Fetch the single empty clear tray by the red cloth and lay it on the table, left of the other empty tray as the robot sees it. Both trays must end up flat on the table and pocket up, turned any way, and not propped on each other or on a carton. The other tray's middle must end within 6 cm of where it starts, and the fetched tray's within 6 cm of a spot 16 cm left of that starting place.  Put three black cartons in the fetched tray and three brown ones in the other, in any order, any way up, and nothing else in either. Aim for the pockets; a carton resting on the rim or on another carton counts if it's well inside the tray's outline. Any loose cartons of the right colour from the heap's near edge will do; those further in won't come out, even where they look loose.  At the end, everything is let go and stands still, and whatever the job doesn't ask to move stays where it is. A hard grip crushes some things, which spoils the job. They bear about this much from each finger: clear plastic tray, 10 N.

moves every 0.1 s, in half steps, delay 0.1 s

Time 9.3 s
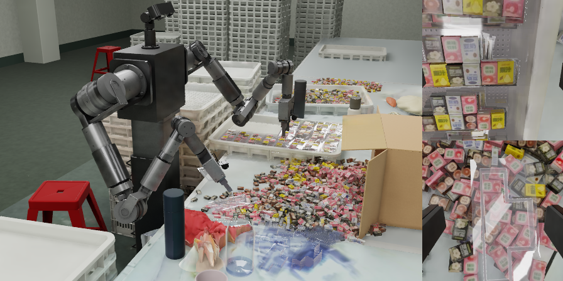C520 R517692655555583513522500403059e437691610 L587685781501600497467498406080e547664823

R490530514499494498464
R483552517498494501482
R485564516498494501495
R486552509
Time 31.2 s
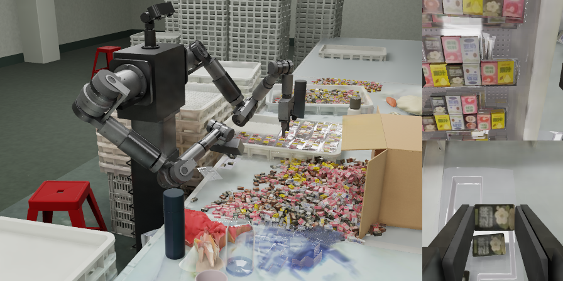C520 R525707765528568568592500461023e464679647 L587685781501600497467498406080e547664823

R499518503
R497506499e488506507
Re490506508
hold
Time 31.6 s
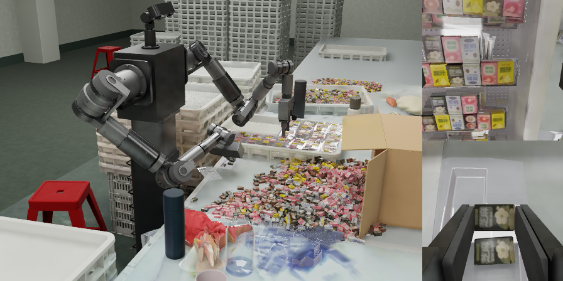C520 R525710765528569567592500461023e462680648 L587685781501600497467498406080e547664823

hold
hold
R500500500500498500514
R500498500500498500509
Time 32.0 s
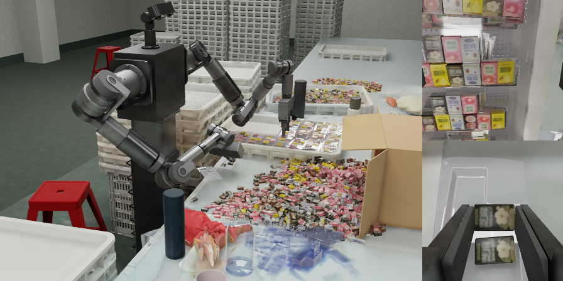C520 R524710765528568567593500462032e462680649 L587685781501600497467498406080e547664823

R504478494500504500500
R507456491500508500500e498498513
R528462454495538504500e480508516
R547478419492568507500
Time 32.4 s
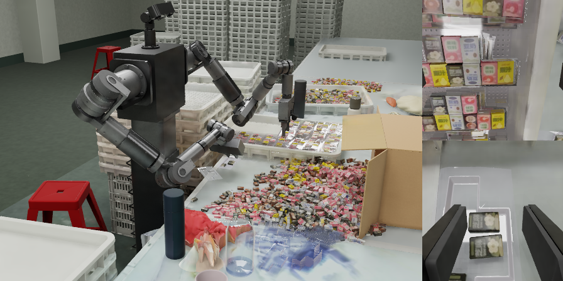C520 R528705759536571561586501449033e461680651 L587685781501600497467498406080e547664823

R551488407492574507500
R551496407493576509500
R550498410495576510500
R547496413495574510500
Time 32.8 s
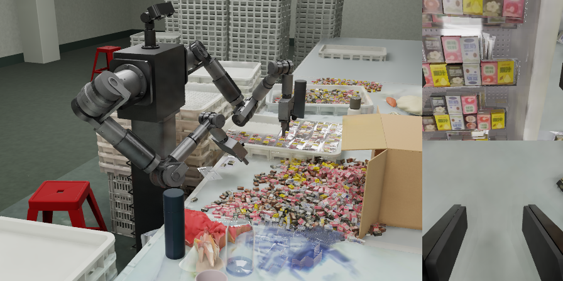C520 R539704740557576532549500413033e458681655 L587685781501600497467498406080e547664823

R534496436497554510500e561462497
R529492457497534503500
R520494474496518499500
R510496492
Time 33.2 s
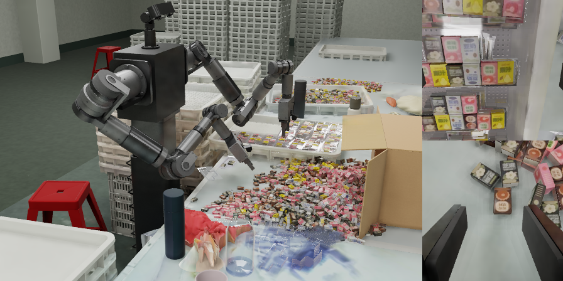C520 R545704728559580509513502401033e465675656 L587685781501600497467498406080e547664823

hold
Re493504505
Re493504505
hold
R504516501501500502492
